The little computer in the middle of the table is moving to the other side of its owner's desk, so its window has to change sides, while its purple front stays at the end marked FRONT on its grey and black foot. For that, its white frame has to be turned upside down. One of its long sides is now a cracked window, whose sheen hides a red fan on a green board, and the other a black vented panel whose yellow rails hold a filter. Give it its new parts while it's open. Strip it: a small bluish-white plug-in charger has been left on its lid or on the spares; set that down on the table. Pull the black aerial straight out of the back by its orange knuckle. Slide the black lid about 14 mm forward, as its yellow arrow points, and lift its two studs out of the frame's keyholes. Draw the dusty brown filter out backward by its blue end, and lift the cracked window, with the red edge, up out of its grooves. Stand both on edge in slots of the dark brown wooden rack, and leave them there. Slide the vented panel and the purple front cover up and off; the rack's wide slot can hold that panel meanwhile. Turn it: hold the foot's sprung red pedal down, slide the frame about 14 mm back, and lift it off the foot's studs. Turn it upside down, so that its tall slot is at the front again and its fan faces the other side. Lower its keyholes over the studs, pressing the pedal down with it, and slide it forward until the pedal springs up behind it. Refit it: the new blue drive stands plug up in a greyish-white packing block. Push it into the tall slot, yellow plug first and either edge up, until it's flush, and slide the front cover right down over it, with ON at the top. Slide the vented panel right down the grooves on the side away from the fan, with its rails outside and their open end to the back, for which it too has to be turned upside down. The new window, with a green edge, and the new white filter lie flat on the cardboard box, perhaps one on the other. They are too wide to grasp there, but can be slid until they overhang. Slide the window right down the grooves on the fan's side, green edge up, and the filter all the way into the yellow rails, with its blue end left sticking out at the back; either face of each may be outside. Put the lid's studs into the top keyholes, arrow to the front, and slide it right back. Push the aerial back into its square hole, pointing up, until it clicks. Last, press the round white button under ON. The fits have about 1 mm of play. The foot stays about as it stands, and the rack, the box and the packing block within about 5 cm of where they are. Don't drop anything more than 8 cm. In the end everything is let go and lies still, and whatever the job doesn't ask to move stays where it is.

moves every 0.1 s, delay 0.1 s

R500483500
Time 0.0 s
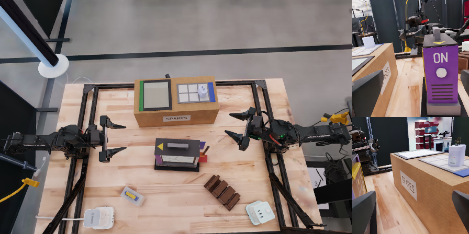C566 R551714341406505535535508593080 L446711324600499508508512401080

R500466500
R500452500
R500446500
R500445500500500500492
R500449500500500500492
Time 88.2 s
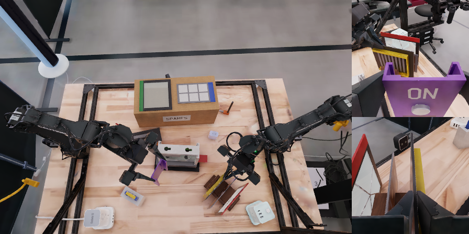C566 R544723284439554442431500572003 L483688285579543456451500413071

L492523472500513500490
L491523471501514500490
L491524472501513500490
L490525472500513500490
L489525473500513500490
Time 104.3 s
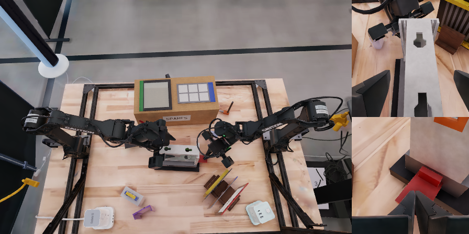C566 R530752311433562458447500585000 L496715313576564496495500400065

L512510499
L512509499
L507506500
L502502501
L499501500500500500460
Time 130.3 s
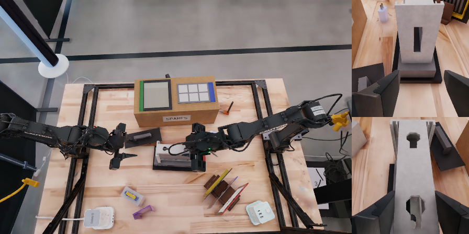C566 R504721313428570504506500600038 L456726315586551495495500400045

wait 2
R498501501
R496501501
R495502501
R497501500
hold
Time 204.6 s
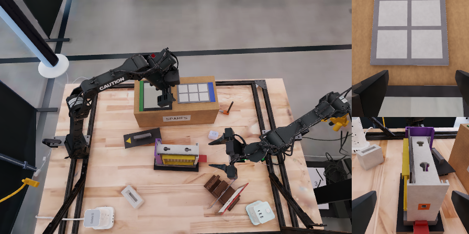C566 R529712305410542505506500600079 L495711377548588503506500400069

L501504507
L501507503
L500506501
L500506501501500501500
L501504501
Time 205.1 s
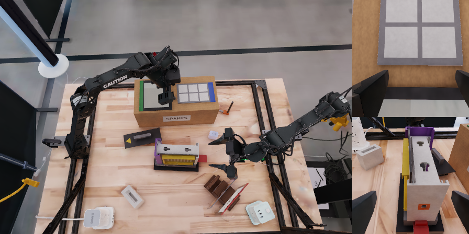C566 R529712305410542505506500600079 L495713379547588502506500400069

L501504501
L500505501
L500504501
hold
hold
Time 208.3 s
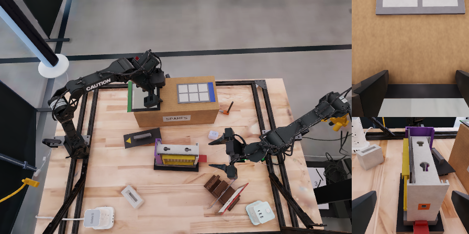C566 R529712305410542505506500600079 L480718378550586503505500400069

L492506500
L493506500
L495507500
L497506500
L497507500
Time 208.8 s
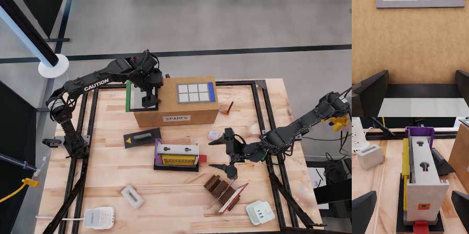C566 R529712305410542505506500600079 L479718378550586502505500400069

L497506500
L500500500500500500500
hold
L499502500
L499502500
L499503500
L499502500
L499503500
L499502500
L499502500
L499502500
L500502500
L499502500
L504494500500500499500
L509487500500500497500
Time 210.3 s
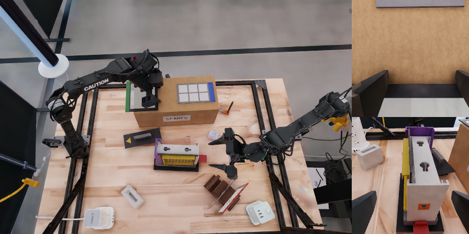C566 R529712305410542505506500600079 L479717378550587502505500400069

L515486500500500490500
L518490500500500484500
L519494500500500481500
L518493501501500480500
L518495501501500482500
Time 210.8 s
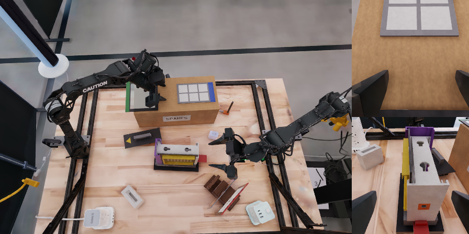C566 R529712305410542505506500600079 L486715378566575503506499400069

L517496501501500485500
L512497500500500489500
L509499500500501493500
L508501500500501496500
L507501500
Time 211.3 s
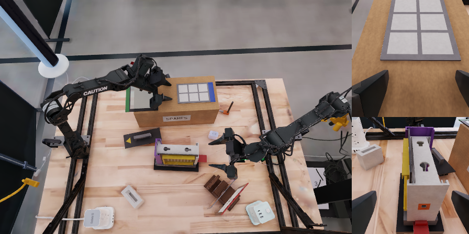C566 R529712305410542505506500600079 L492715379579561504506499400069

L505501500
L505501500
L505500501501500498500
L505500500
L504499501
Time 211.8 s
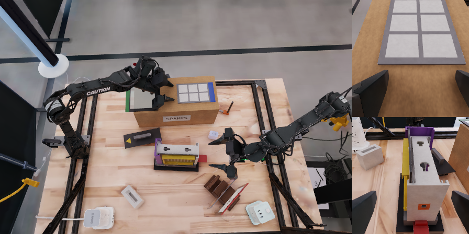C566 R529712305410542505506500600079 L495716379580559504505500400069

L502499500
L501498500
L500498500
L500497500
L501497501
L501497500
hold
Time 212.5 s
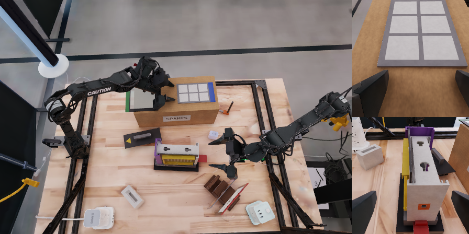C566 R529712305410542505506500600079 L495716379581559504505500400069

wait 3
L499501501500499499500
L500502499499500498500
L501502499
L503502500
L507502500
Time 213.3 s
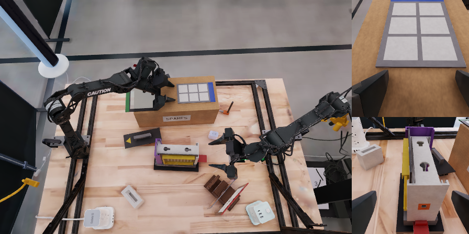C566 R529712305410542505506500600079 L495717379582558504506499400069

L510503500
L511502501
L510504501
L512503500
L513502500
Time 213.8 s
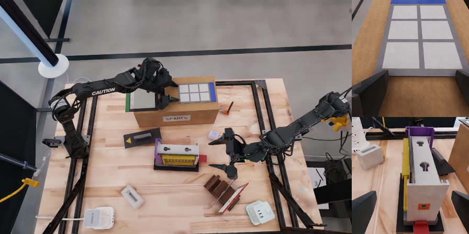C566 R529712305410542505506500600079 L500717379582557504505499400069

L513503500
L514502500
L509503500
L508502500
L508503500
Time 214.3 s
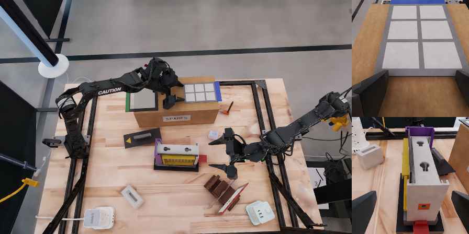C566 R529712305410542505506500600079 L506717380582557504505500400069

L508503500
L504503499
L505504500
L506504500
L506503499
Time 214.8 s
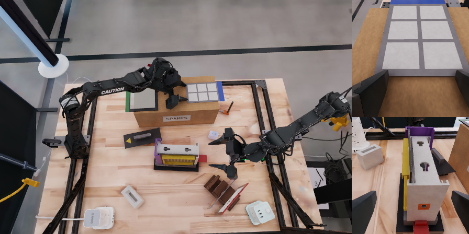C566 R529712305410542505506500600079 L510717380582557504506500400069

L505503500
L505504500
L503504500
L501504500
L500504500
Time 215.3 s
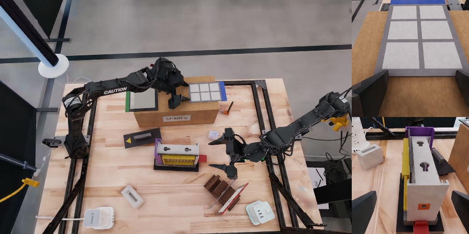C566 R529712305410542505506500600079 L512717380582557504506500400069

L499504500
L500504499
L500500500500500500500
L500500500
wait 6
L496491500
L492481499499500502500
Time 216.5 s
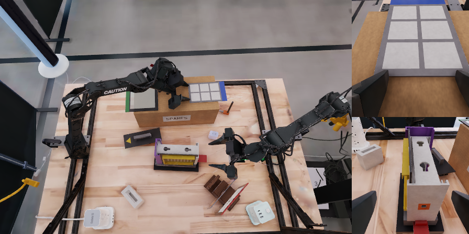C566 R529712305410542505506500600079 L511717380582557504506499400069

L487471498498499500460
L483465496498498498460
L470466492495495496473
L460468490492492494492
L459476491490490492500
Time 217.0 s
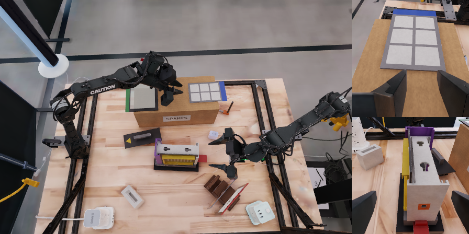C566 R529712305410542505506500600079 L501705377582556505511493401031

L464483493490490492500
L474489495492493494500
L474491495491492493500
L470491495490489492500
L468493495488487491500
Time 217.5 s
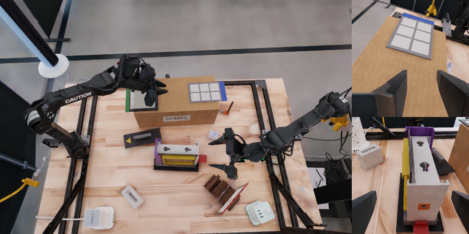C566 R529712305410542505506500600079 L485698373587548511525475407030

L469495496488488490500
L470497495488488490500
L471496496488488490500
L473498495488487490500
L474499496488487490500
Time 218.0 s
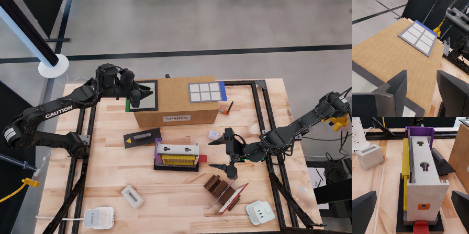C566 R529712305410542505506500600079 L470697370590537522539451422030

L475500496489488490500
L475501496489488490500
L475502496489487490500
L476503497488487490500
L478504497488487489500
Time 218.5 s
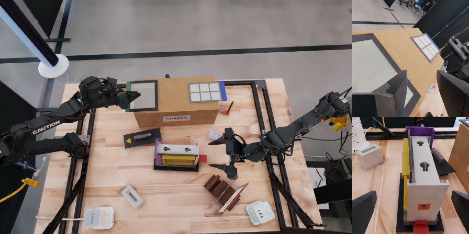C566 R529712305410542505506500600079 L457699368589528537545431444030

L478504496489487489500
L479504496489488489500
L480505497489488490500
L481507497489488490500
L481507497489487489500
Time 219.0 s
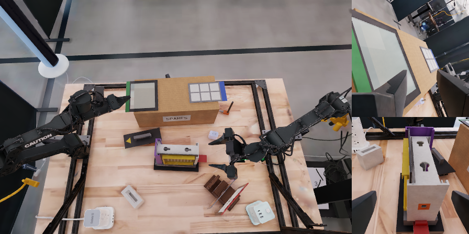C566 R529712305410542505506500600079 L447703365583521552542415469030

L482507497489487489500
L483508497489487489500
L485509498489487489500
L486510499490487489500
L489511501490488489500
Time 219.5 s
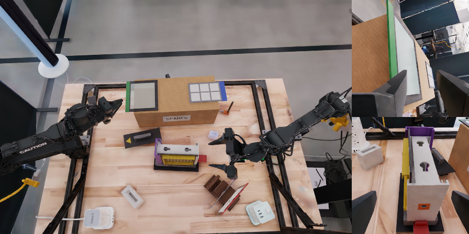C566 R529712305410542505506500600079 L439708364572518567530405494030

L492512503490488489500
L496508503494492492500
L500505504497495495500
L502505504498497496500
L503505504497497496500
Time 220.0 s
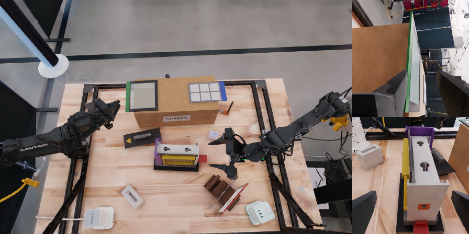C566 R529712305410542505506500600079 L436713365564516575516402507030

L502503504498497497500
L502502503498498497500
L502502502499498497500
L502502503499498498500
L502501502499498498500
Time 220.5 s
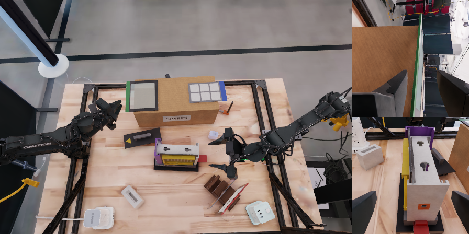C566 R529712305410542505506500600079 L437715366561516577511401511030

L501502502499498498500
hold
L500498501
L500497501
L501497500
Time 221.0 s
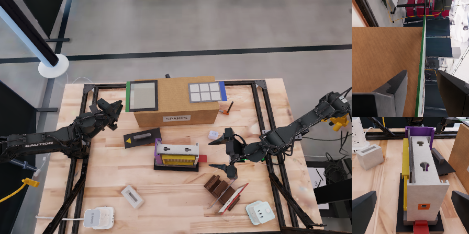C566 R529712305410542505506500600079 L437717367560516579510401513030

L501497500
L501497500
L500498500
L500498500
hold
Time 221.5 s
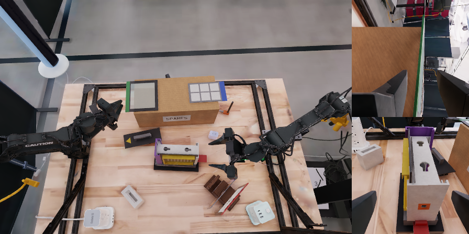C566 R529712305410542505506500600079 L437716367560516579509401513030

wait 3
L506499508500500499500
L512499515501501498500
L513499515501502497500
L510500513
L509503511
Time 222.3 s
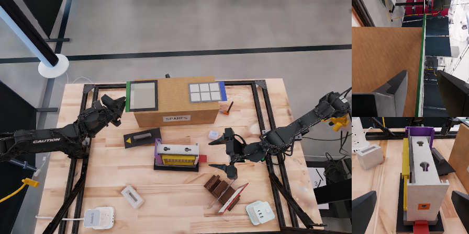C566 R529712305410542505506500600079 L441718373561515578508401513030

L509501511
L506501506
L502500502
L500500499500500500470
L500500500500500500470
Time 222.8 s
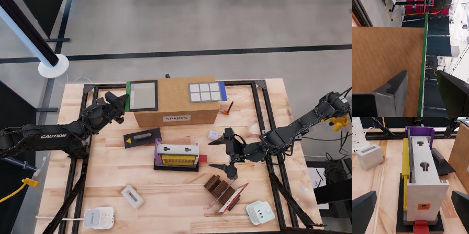C566 R529712305410542505506500600079 L443718375561515578508401513017

L500500500500500500483
hold
hold
hold
L500496500504500497496
L500491500508500494496
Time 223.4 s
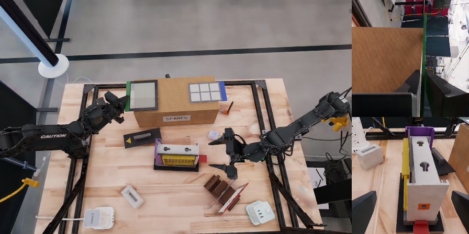C566 R529712305410542505506500600079 L443717375561514578507401512005

L500481499508500494496
L499472498507500495500
L501468492506505502500
L504464486507509508500
L508469483507513512498
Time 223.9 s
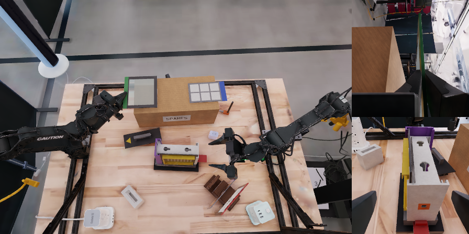C566 R529712305410542505506500600079 L444707374565503576505400500003

L511474483508513512498
L514476484509514511498
L515478485509514512498
L516480486509514512498
L517481485509513512498
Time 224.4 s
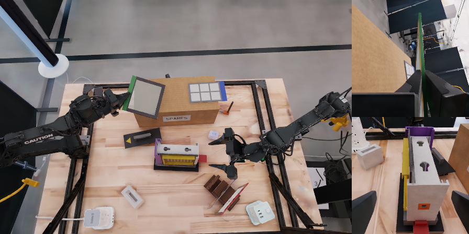C566 R529712305410542505506500600079 L451696366580512559525405484003

L517482485510513511498
L517482485510514511498
L517483485510514511498
L518483484511514511498
L518484483511514510498
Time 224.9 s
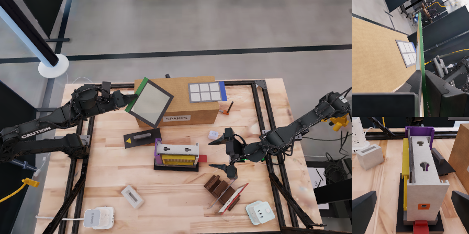C566 R529712305410542505506500600079 L460688359588522541538416463003

L517484484511514510498
L517484483511513510498
L517485482512513510498
L518486481512514510498
L518486482512514510498
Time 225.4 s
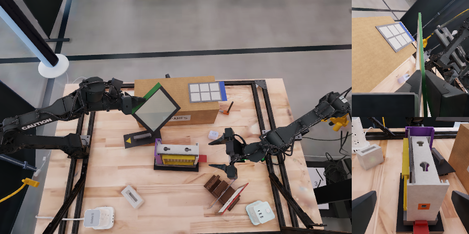C566 R529712305410542505506500600079 L470681350591536522541434437003

L518486481512514509498
L517487480513513509498
L517487480513513508498
L517487479513514508498
L518489479513513508498
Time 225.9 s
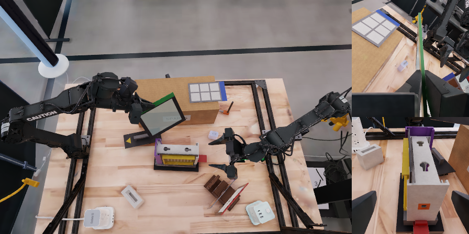C566 R529712305410542505506500600079 L478676342588547509533454418003

L518489478513514507498
L518490478513514507498
L518490477513513507498
L519491476514513507498
L520493476514513507498
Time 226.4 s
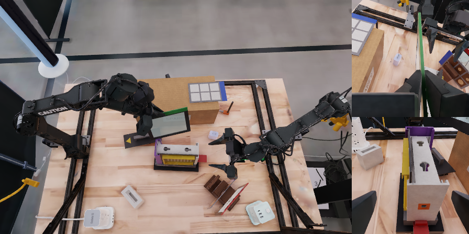C566 R529712305410542505506500600079 L488672330581559499516477404003

L522498476514513506498
L522501478512512504498
L516501485508508502498
L511506491505504501498
L508510493503503501498
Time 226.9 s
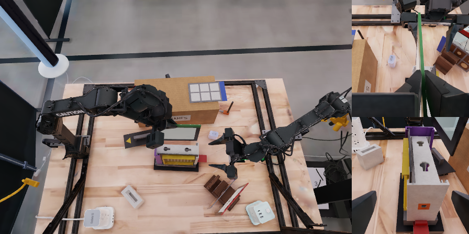C566 R529712305410542505506500600079 L498673320574567496498496400003

L507511495503503501498
L505506497
L502505499
L501505499
L501506499
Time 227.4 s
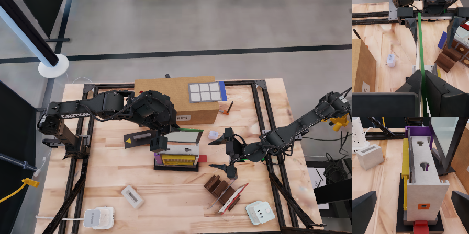C566 R529712305410542505506500600079 L500678319573568496495499400003

L500503500
L500503500
L501503500
L501502500
L500502499
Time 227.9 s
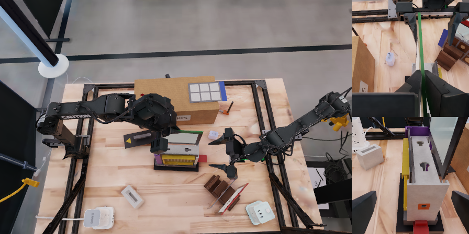C566 R529712305410542505506500600079 L500681319573568496495499400003

hold
hold
L500498500
L500498500
L501498501
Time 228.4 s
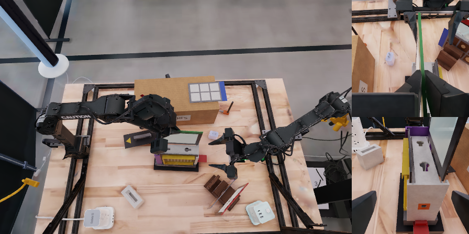C566 R529712305410542505506500600079 L500682319573568496495499400003

hold
hold
hold
hold
L498503502
L497504503501500501498
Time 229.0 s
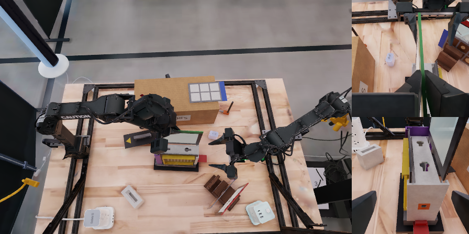C566 R529712305410542505506500600079 L500682319573568496495499400003

L498505502
L499506501
L500504500
hold
L502499500
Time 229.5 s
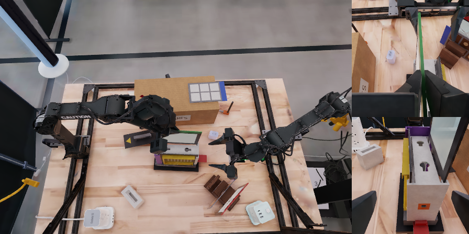C566 R529712305410542505506500600079 L499684320573569496495500400003

L504499500
L503499500
hold
L499501500499499499498
L498503500499499498498
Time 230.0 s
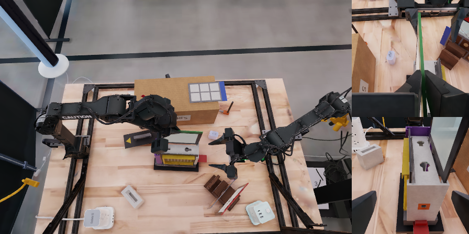C566 R529712305410542505506500600079 L500684320573569496495500400003

L498503500
L498503500500500498498
L497504500500500498498
L497502500
hold
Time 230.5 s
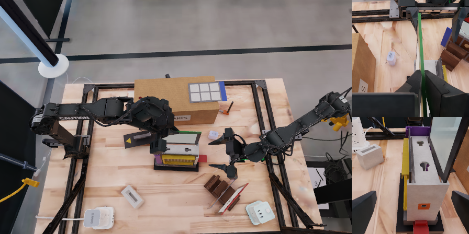C566 R529712305410542505506500600079 L499686320575566497496500400003

hold
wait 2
L501513500500501499498
L501526500
L502535500
L501534500
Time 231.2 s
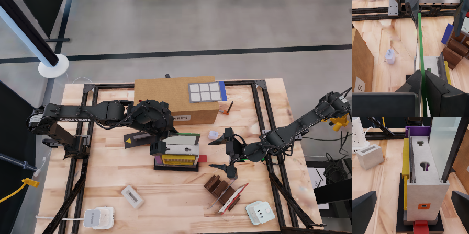C566 R529712305410542505506500600079 L498694320575565496496500400003

L501533500
L501529500500500499498
L501520500
L500516500
L501514500
